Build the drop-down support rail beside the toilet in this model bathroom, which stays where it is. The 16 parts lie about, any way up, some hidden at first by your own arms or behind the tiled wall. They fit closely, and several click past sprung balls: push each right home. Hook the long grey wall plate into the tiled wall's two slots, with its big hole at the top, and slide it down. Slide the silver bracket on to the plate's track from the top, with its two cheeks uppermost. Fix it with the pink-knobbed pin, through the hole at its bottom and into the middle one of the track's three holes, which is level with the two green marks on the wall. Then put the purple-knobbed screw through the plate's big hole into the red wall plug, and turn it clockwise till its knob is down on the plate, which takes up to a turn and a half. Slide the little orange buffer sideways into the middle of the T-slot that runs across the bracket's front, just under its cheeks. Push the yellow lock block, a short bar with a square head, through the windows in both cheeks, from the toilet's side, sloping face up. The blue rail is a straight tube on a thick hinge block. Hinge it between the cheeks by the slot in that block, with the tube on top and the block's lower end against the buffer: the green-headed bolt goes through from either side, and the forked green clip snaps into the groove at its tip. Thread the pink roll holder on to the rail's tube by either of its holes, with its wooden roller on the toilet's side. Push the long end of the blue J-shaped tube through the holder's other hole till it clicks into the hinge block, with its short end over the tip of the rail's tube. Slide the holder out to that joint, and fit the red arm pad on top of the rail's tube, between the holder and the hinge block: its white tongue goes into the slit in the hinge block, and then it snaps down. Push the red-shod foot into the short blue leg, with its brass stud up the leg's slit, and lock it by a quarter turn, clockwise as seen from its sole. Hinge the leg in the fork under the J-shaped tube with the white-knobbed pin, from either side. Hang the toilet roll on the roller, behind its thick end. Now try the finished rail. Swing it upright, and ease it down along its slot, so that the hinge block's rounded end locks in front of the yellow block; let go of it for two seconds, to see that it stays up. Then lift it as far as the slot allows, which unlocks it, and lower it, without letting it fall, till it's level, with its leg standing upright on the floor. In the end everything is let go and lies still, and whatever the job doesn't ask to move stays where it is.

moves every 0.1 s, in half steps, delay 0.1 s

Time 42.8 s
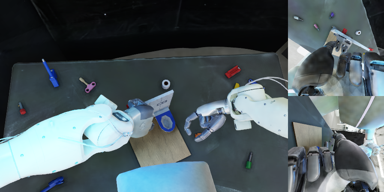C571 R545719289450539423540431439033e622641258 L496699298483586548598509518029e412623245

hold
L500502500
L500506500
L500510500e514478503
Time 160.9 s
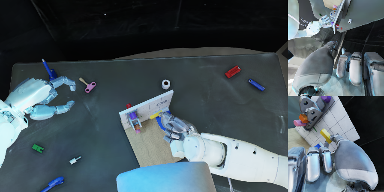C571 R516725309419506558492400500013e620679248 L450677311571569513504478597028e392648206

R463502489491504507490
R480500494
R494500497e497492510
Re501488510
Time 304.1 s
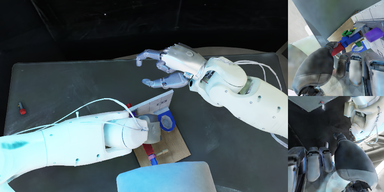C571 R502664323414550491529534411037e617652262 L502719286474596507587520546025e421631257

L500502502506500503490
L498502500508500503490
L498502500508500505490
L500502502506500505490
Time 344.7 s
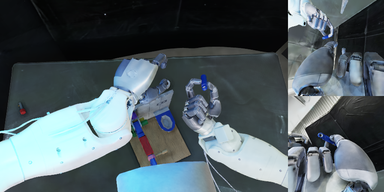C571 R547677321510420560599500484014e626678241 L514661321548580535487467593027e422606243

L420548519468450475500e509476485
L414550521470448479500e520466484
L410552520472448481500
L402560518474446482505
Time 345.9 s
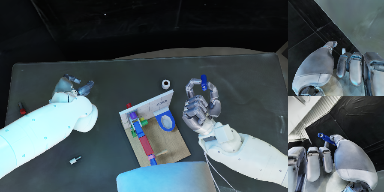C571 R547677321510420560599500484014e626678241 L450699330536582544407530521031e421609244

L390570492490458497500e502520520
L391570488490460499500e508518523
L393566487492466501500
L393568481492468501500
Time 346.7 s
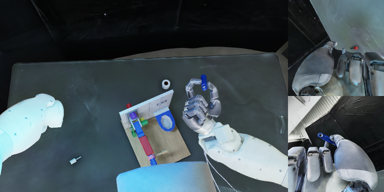C571 R547677321510420560599500484014e626678241 L403728324510588547410528467031e418623251

L396574471495478506500
L410572478495482506500e510558527
L425570485497488506500e519558532
L458552498
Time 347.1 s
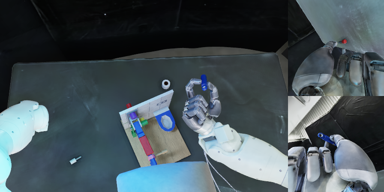C571 R547677321510420560599500484014e626678241 L382743320500589545415524453031e417635255

L480540500
L493518505
L498506500
hold
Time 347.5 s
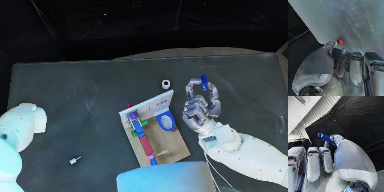C571 R547677321510420560599500484014e626678241 L378750320498589545415522452031e418643257

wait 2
L499516508500504498500
L497532516498508498500
L499528512
L501516506
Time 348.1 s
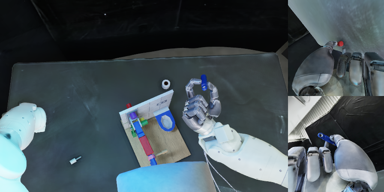C571 R547677321510420560599500484014e626678241 L377754322501590544414523455031e419646258

L502510504
L502510504e517510512
L500508502e517506514
L502506504
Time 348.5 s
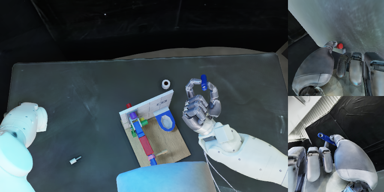C571 R547677321510420560599500484014e626678241 L377756323501590544414523455031e421649260

hold
hold
hold
hold
L500500500500500500467
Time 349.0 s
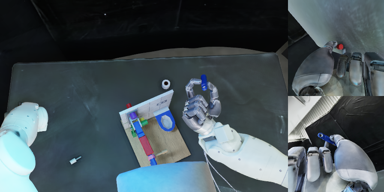C571 R547677321510420560599500484014e626678241 L377757323501590544414523455031e422649261

L500500500500500500467
L500500500500500500484
L500500500500500500484
L500500500500500500484
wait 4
L500492500
L500482500
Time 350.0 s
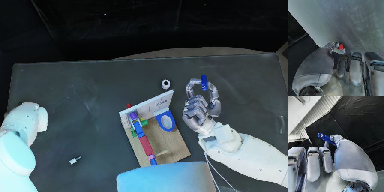C571 R547677321510420560599500484014e626678241 L377757323501590544414523455018e422649261

L498472500
L498466500
L496466500
L496470500
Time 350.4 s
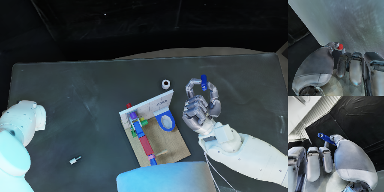C571 R547677321510420560599500484014e626678241 L378751323501590544414523455018e422644260

L498484500e510484505
L498496500e509494507
hold
hold
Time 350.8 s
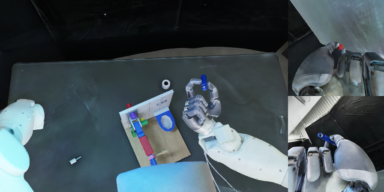C571 R547677321510420560599500484014e626678241 L377748323501590544414523455018e423640260

hold
R494482499502496500490 L506482503500500498490
R490464499502494498490 L514466505500502496490
R465442485511482491490 L543444516501510486490
R438428470520470484490 L568428524500518478490
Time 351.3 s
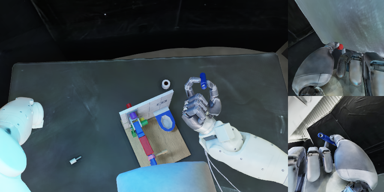C571 R544671320505419558599498488014e627676241 L381743324505590544414526457018e422636259

R430434452526462476490 L586424530502526474490
R431446440531458469490 L596430530502530472490
R445468435533462463490 L598434527504534474490e521440486
R458484430534464461490 L602436523504536476490e525444488
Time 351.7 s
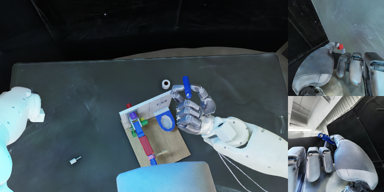C571 R530659309474411538596478514014e629670242 L399728330531586541414544475018e423621255

R472502431534468459490 L605436519504538480490
R484512430534470459490 L605436515506540482490
R494526431532472457490 L603434511505542484490
R502538434532474455490 L602432505505542486490
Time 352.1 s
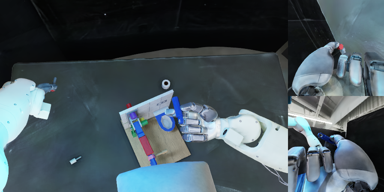C571 R524660293441419505579444527014e632663240 L422715333555578531418557501018e427611251

R509550439534474455490 L602432499507544489490
R513556441534476453490 L603432495509546491490
R519560447536478453490 L602430487508550495490
R522564454538480453490 L600430481508552497490
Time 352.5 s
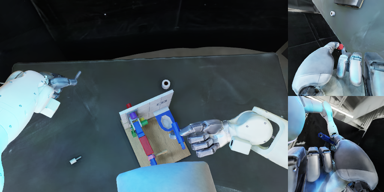C571 R525672280419447474549415521014e635652238 L445701333568572513428562531018e430603247

R523566468540482455490 L599432475510552499490
R522568476542482458490 L599432471512556501490
R519564490544486460490 L592436464514558503490
R518564502548488462490 L588440458513560507490
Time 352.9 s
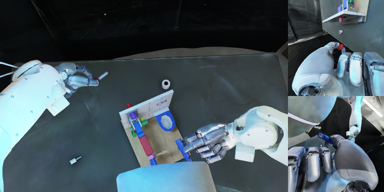C571 R530687273413488452516401497014e636641238 L466686326569572490448559562018e434597242

R510554519551490466490e491472513 L580446457515560511490
R503544532553492471490e486464523 L574452456515558511490e500486480
R488526549556492477490 L566460456515558515490e493492483
R473514558558492483490 L558466457517558518490
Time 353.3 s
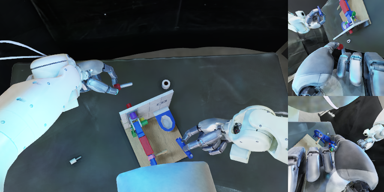C571 R532698278419529449493409459014e633636241 L484675317553579470478547585018e437592237

R453496558551492492490 L552474460516556520490
R437484557542494500490 L545480464514556521490
R449488538524496502490e458466546 L539490471514556523490e495510512
R466492519510496503490e465468533 L536498477514554525490e488516519
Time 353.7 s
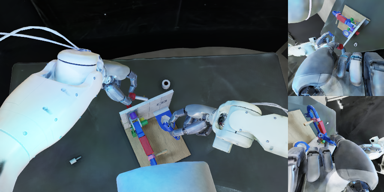C571 R522698290423549460492429430014e627631250 L494670308524589462511536593018e440590236

R485496511 L531510487514552525490
R496500504 L529520494513554529490
L528542500510546529490
L528558504508536527490e528528551
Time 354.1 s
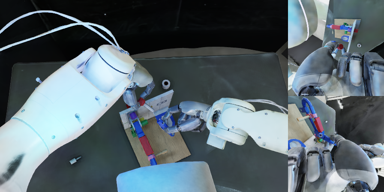C571 R519697292423549460493431428014e623628253 L501674306491594469540532586018e443592242

Re492484501 L520550498505520516490e502530540
Re492482501 L513536493501506506490
L506518497
L502504500
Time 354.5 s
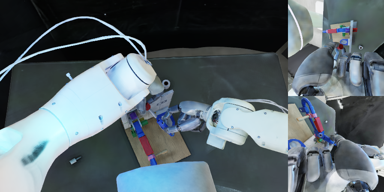C571 R518697292423549460493431428014e622626253 L505683305477594473547535581018e446596248

hold
hold
hold
hold
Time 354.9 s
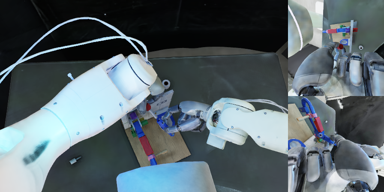C571 R519697292423549460493431428014e622626253 L505683305477593473547535581018e447596248

hold
hold
L502502496500498498490
L505506492502496498490
L505504492
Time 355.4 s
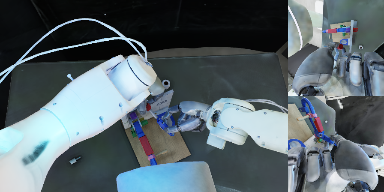C571 R519697292423549460493431428014e622626253 L505683305477594474547534582018e446596248

L505502494500498498490e481512506
L502502496e481514508
hold
hold
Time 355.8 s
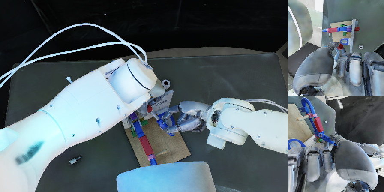C571 R519697292423549460493431428014e622626253 L506684304479594474546533582018e444597249

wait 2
L500500498500500502490
hold
Le494506503
Le494506503
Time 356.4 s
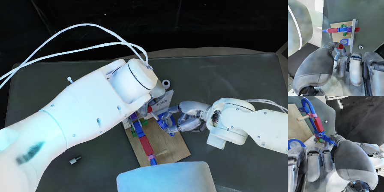C571 R519697292423549460493431428014e622626253 L506684303478594474546533582018e444597249

hold
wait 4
L502502498
L504504496
L504504496
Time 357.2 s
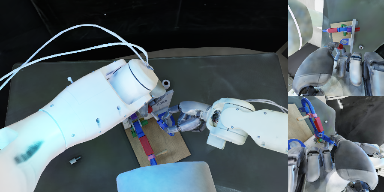C571 R519697292423549460493431428014e622626253 L506684303478594474546534582018e443598249

L504504496
L506504497e487514509
L506504497e485516511
L502504498
